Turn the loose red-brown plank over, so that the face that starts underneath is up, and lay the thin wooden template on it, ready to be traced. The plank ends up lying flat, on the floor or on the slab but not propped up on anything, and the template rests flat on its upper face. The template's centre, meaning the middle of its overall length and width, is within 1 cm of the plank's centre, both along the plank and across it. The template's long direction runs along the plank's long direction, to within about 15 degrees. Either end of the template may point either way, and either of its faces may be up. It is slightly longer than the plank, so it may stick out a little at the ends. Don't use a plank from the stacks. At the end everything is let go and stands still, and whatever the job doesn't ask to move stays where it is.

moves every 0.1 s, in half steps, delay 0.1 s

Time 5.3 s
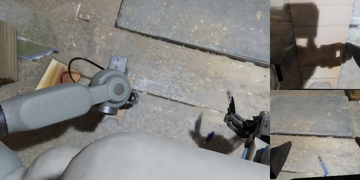C581 R571740288508554584600500490101e558666135 L482800292504600509597498477081e404688255

L496502499500500500488
L495502497500500500488
L495502497500500500488
L495502497500500500494
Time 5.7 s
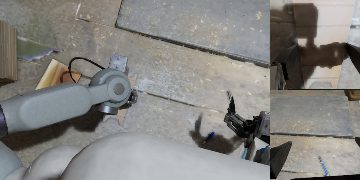C581 R571740288508554584600500490101e558666135 L482799292504599509597498477073e404687255

L495504497500500500494
L495504497501500502494
L495504497501500502504
L495504497
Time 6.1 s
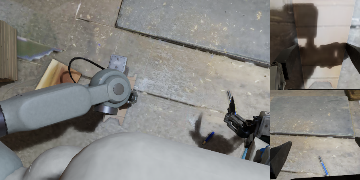C581 R571740288508554584600500490101e558666135 L482799292504599509597498477073e404687255

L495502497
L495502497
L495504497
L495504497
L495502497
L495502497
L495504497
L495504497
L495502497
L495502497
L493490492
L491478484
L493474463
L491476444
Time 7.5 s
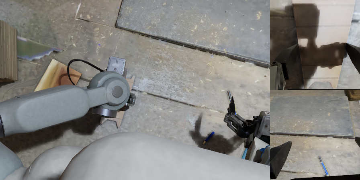C581 R571740288508554584600500490101e558666135 L481797290503600510597499478073e402687254

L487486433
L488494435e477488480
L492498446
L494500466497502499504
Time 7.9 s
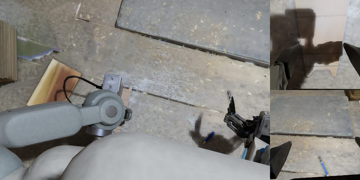C581 R571740288508554584600500490101e558666135 L478795278503599509598499478069e398685250

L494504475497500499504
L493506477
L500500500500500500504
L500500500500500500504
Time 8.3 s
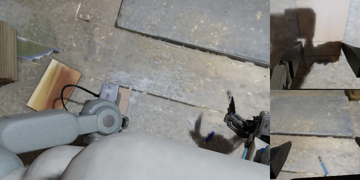C581 R571740288508554584600500490101e558666135 L477796273504600508598498478062e396684248

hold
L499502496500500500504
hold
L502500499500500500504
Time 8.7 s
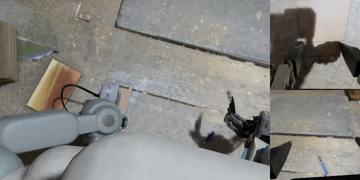C581 R571740288508554584600500490101e558666135 L477796274503600509598499478055e396684248

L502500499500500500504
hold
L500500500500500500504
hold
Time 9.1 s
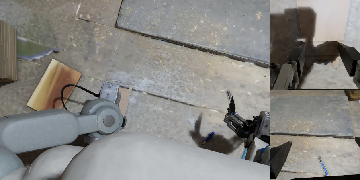C581 R571740288508554584600500490101e558666135 L477796274503600508598499478049e396684248

L500500500500500500504
L500500500500500500504
hold
L500500500500500500504
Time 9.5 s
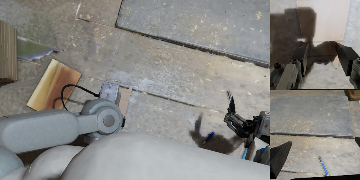C581 R571740288508554584600500490101e558666135 L477796274503600508598499478042e396684248

hold
L500498500500500500504
L500498500500500500504
hold
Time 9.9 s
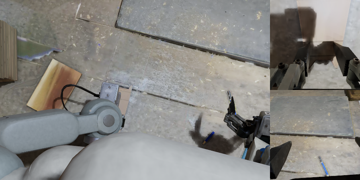C581 R571740288508554584600500490101e558666135 L477796274503600508598499478036e396684248

L502500499500500500504
hold
L502500499500500500504
L500500500500500500504
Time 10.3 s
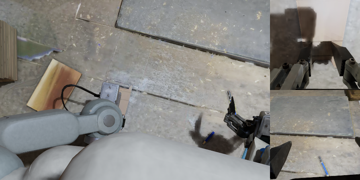C581 R571740288508554584600500490101e558666135 L477796274503600508598499478029e397684248

hold
L500500500500500500504
hold
L500500500500500500504
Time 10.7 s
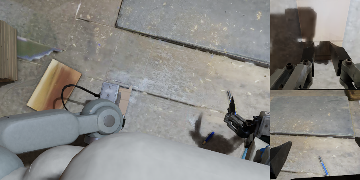C581 R571740288508554584600500490101e558666135 L477796274503600508598499478022e397684248

L500500500500500500504
hold
L500500500500500500504
hold
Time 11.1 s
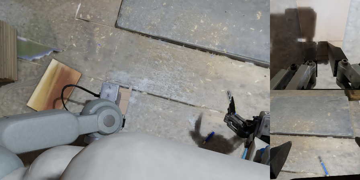C581 R571740288508554584600500490101e558666135 L477796274503600508598499478016e397684248

L500500500500500500504
L500500500500500500504
hold
L500500500500500500504
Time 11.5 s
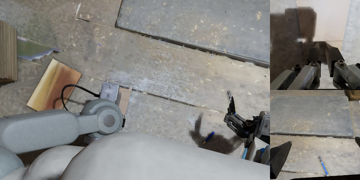C581 R571740288508554584600500490101e558666135 L477796274503600508598499478009e397684248

L500500500500500500504
hold
L500500500500500500504
hold
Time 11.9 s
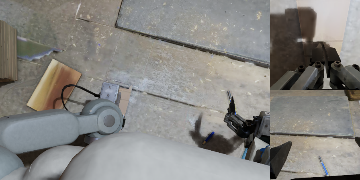C581 R571740288508554584600500490101e558666135 L477796274503600508598499478003e397684248

L500500500500500500504
L500500500500500500504
hold
L507494523499500498540
L512490546497500499540
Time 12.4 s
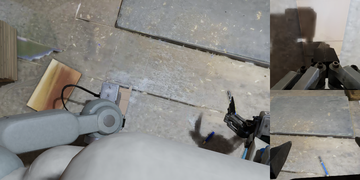C581 R571740288508554584600500490101e558666135 L477796274503600508598499478004e397684249

L516488572498500501532
L518490578498500501513
L516492571498498501500
L511498570497498503500
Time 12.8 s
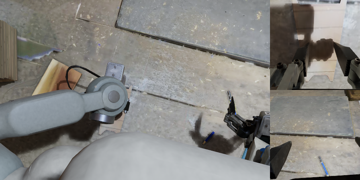C581 R571740288508554584600500490101e558666135 L481794286504600505597498478039e401685254

L512504572
L512504574498498501500e527496554
L507516556494498502500e525494555
L504528547494500502500
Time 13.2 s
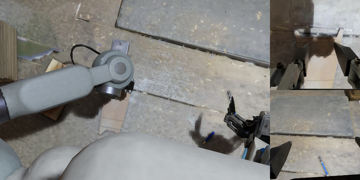C581 R571740288508554584600500490101e558666135 L483794298503600502598498479039e406686262

L500526519
L493518498
L494508473e490488514
L491508457e483484512
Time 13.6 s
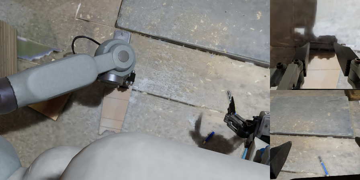C581 R571740288508554584600500490101e558666135 L484798302502600501598498479039e409686266

L488502447
L487502439
L492502452
L492502461
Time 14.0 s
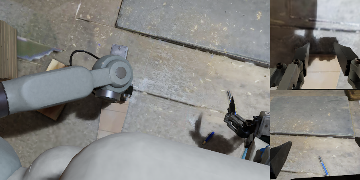C581 R571740288508554584600500490101e558666135 L482798293502600501598498479039e405684265

L491500463
L488500462
L494498481
L497494499
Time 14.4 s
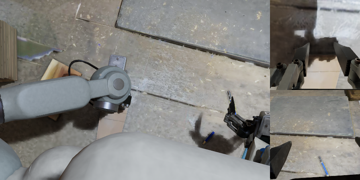C581 R571740288508554584600500490101e558666135 L481798287502600500598498479039e403684263

L499476504e492488515
L500462506e486484517
L502472506
L504490501
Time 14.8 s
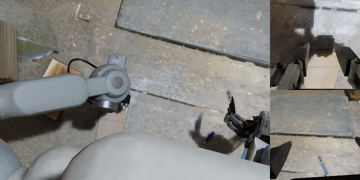C581 R571740288508554584600500490101e558666135 L481794287502600500598498479039e402682265

hold
hold
hold
L492494500501488502540
L488490502503476501540
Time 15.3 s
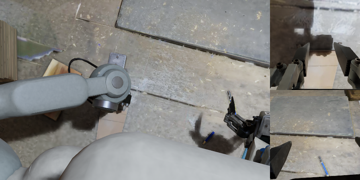C581 R571740288508554584600500490101e558666135 L481793287502600500598498480044e401682264

L484486501503470501540
L479486498503464501533
L475486501503462503522
L475486499503462503512
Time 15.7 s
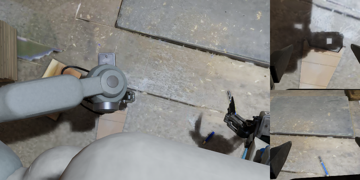C581 R571740288508554584600500490101e558666135 L476791287500600503600500504094e399682261

L475486501503464501500
L471486501503464501500
L467488502503462503500
L468490499503462503500
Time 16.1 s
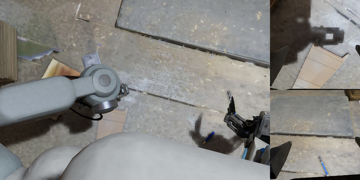C581 R571740288508554584600500490101e558666135 L470788287497600505595502531101e396681257

L466490500503462501500
L463490503503462501500
L461492504503464503500
L461492504503464503500
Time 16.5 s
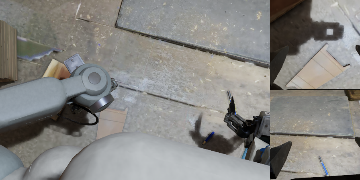C581 R571740288508554584600500490101e558666135 L462786287493600505583503556101e392680252

L459494502503462503500
L458494505503462503500
L457496503503462501500
L454496506503462501500
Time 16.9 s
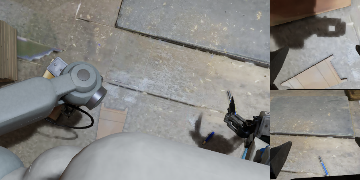C581 R571740288508554584600500490101e558666135 L454785286490599505565503576101e389678248

L449496505503464503500
L449496505505464503500
L449498505505462503500
L445500505503462503500e495502451
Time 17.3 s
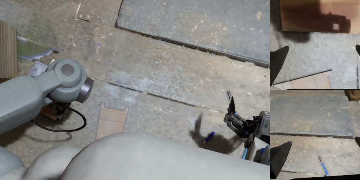C581 R571740288508554584600500490101e558666135 L444784287487599504542502591101e386676242

L444502507503462503500e501506443
L444504503503462503500
L463502503501476502500
L470502503501482502500e511510461
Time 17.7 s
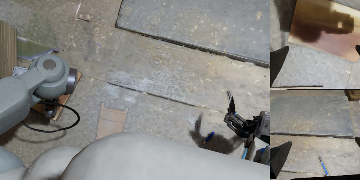C581 R571740288508554584600500490101e558666135 L435785287484599502518500598101e385676234

L470502503503480501500e517516453
L468504497501480502500
L471504501501484502500
L484502501501490502500e520514469
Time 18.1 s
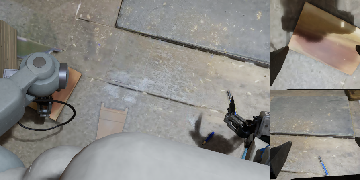C581 R571740288508554584600500490101e558666135 L429785287483599501505500600101e387677227

L487502500501492502500e524518463
L489504497500490500500
L480502502502490499500
L482502502502490499500e518512471
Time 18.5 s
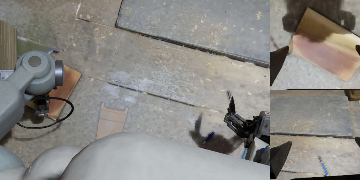C581 R571740288508554584600500490101e558666135 L427785287482598501499499600101e391680223

L484502501501492502500e526516469
L491504499500494500500
L494502500
hold
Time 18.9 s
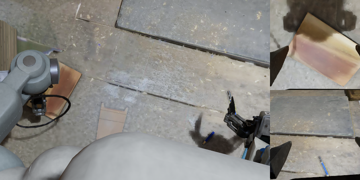C581 R571740288508554584600500490101e558666135 L424785288482598500494498600101e393681219

hold
hold
hold
R500500500500500500460 L488510495
R500500500500500500460 L474520491
